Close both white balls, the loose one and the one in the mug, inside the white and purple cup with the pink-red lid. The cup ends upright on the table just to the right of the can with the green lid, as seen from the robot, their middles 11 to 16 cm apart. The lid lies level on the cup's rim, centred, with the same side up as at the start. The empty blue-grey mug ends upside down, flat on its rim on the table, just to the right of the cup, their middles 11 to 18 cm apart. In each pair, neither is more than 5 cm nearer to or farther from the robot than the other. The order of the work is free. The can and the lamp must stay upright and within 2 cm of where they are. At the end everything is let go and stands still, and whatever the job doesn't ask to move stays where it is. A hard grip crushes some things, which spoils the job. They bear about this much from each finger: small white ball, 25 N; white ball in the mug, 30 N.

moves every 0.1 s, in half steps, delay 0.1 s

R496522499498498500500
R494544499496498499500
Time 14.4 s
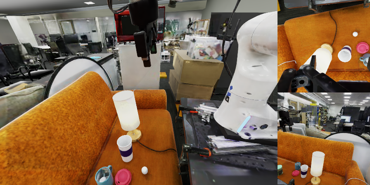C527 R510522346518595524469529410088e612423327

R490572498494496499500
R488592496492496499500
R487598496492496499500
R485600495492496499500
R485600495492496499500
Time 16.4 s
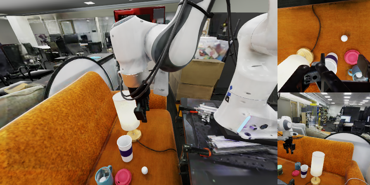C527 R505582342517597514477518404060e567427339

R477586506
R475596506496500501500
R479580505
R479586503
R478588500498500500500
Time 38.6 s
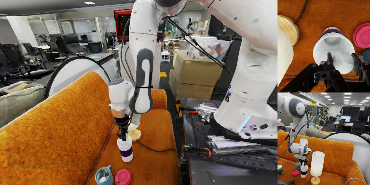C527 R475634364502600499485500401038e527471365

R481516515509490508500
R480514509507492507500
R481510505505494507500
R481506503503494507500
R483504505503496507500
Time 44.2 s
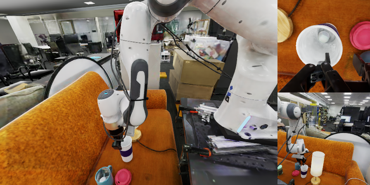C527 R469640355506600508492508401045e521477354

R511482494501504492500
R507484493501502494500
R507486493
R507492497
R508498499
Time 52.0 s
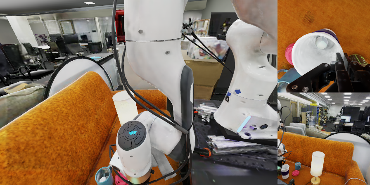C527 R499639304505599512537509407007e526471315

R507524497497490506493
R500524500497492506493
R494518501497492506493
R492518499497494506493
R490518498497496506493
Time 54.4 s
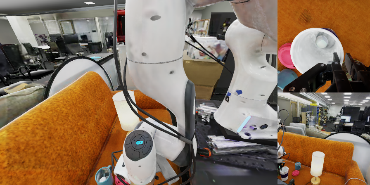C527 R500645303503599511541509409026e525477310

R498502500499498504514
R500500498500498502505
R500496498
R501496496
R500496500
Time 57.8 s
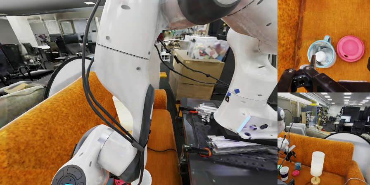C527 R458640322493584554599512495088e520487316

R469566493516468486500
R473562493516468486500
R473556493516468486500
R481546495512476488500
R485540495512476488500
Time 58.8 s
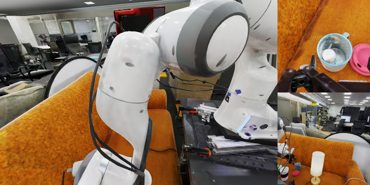C527 R450653322482577561597502525088e520505311

R494528497514472488500
R498524498514474488500
R500520498512478490500
R502516498510486491500
R502512498505492493500
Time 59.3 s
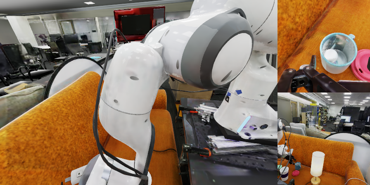C527 R449655322476574563593497538088e521508310

R503510496505494493500
R505510497503496492500
R507510497503496492500
R507512497503498494500
R507510497
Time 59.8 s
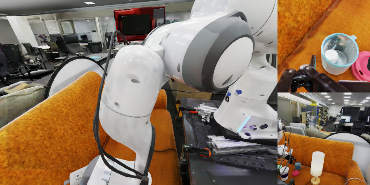C527 R449656322476573564591495540088e522509309

R507506497
R505502497
R505500497
R502498498
hold
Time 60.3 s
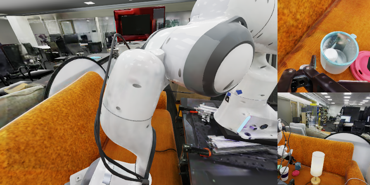C527 R449657321476573564591494540088e522511309

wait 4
R502506500
R504514501
R504528503
R501540506
R496552512
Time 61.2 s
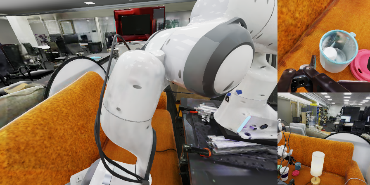C527 R450658321477573564591493540088e522512309

R491558519498500502500
R485554530
R478548537
R471536540497500504500
R469528542495498505500
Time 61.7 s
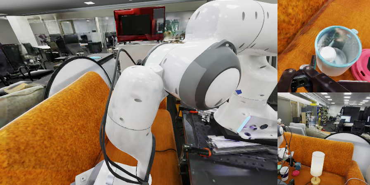C527 R450666326479573565592493538088e522519312

R473520530495496505500
R479514519495496503500
R485512508497494504500
R486510502497494504500
R488510500497494504460
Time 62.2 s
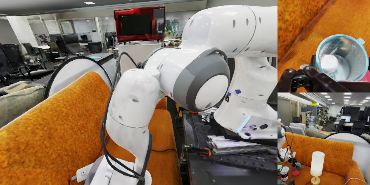C527 R448667331479573565593494537088e522522314

R488510498497494504460
R488508500498494502460
R492510501498494502460
R492510501498494502460
R492510501498494502460
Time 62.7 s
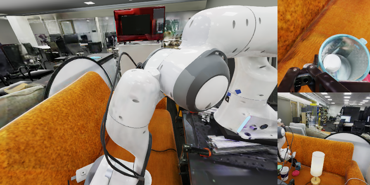C527 R447667330478573564592494538080e522522314

R494510499
R498508500
R500508498
R500508498
R500490498
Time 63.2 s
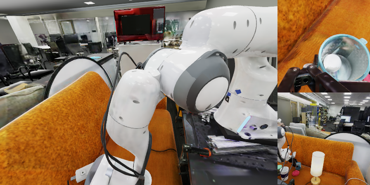C527 R446667331477573564592494540080e522522314

R500472498
R502460498
R504448499
R508448499
R508450501
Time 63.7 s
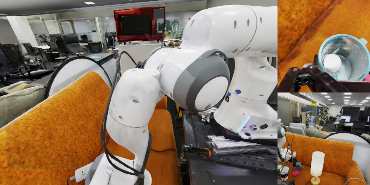C527 R445667330476575562591495542080e522521314

R507452505504506503490
R507456505504506503490
R509456506504506503490
R509458506504504503490
R509460506
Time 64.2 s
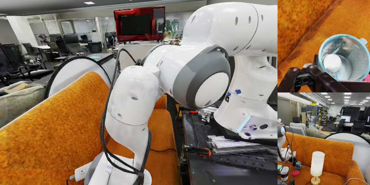C527 R445665330475575562591496541080e521519314

R509466506
R513478504
R515490505
R513498506
R508504503
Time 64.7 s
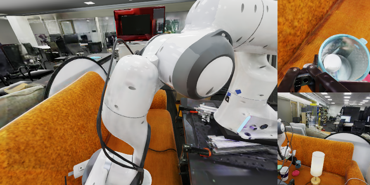C527 R446660330476574563592496540080e521514313

R502506502
R496504501
R492504501
R492504499
R492504499
R492504499
R492504499
R494504499
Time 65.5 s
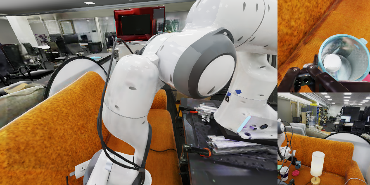C527 R447660330476573563592496540080e521513313

R496506499
R498508502
R500508502
R500506502
hold
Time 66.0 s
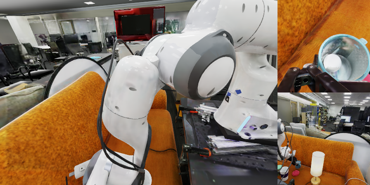C527 R446661330476573563592496540080e521514313

hold
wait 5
R505476497493500495490
R505454493487502494490
R521414481474502488490
R540380468460502483490
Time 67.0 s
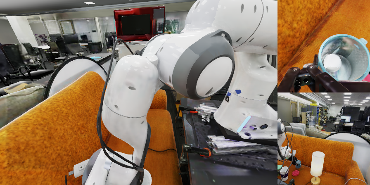C527 R445658330476575562592497540080e520509315

R573358451451502478490
R574382459461502481490
R599378451459502479490
R624390435457502477490
R611418443465502480490
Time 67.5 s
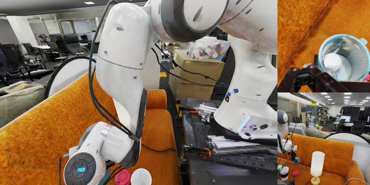C527 R450640324483589543592499540080e519487324

R622414437461502479490
R617422440461502481490
R620428437459502481490
R615432440460502483490
R595442453470502487490
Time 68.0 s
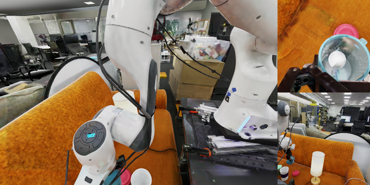C527 R467631314492597523592498539080e522472332

R595448451470502487490
R596452447466502486490
R603454440462502486490
R587460453467502489490
R588464456467502489490
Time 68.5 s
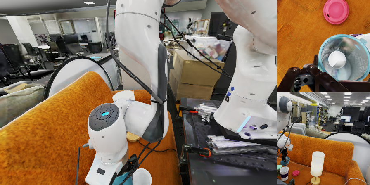C527 R481626306500600507592497539080e524465340

R593466452463504488490
R594468448462504488490
R600476449454504484490
R601484452448504483490
R589500462442506482490
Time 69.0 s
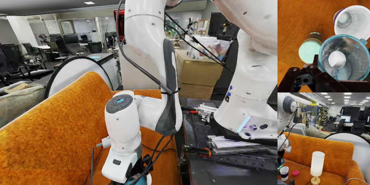C527 R495624299509599487592497539080e527467354

R578516472438506482490
R547520483438504480490
R525518486438502482490
R506512489438498480490
R490508486440494480490
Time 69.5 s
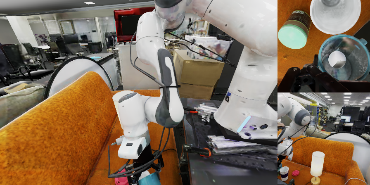C527 R506628303522589460591496541080e533481382

R484502477450496486490
R483500471453496488490
R487498467460496487490
R491494466467496489490
R491486470462498486490
